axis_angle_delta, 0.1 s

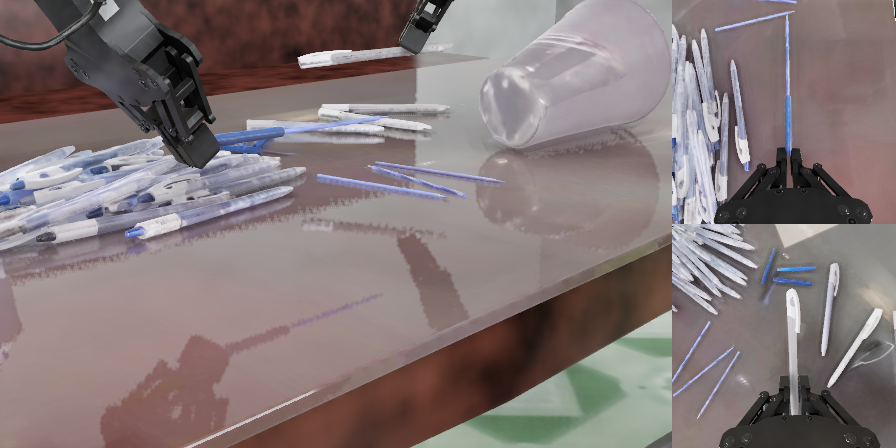R 395 -13 86, 31 36 -88, 75 -66 0, 9. L 269 263 59, 0 -57 -82, -100 -1 1, 4. Camera -132 496 160, 74 -60 -30, -63 -77 -1

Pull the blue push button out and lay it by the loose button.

right position: 1.5 -0.6 -2.2; rotation: -0.07 0.10 -0.99 6.4; gripper: 0.0
left rotation: -0.93 -0.37 -0.09 0.1; gripper: 0.0
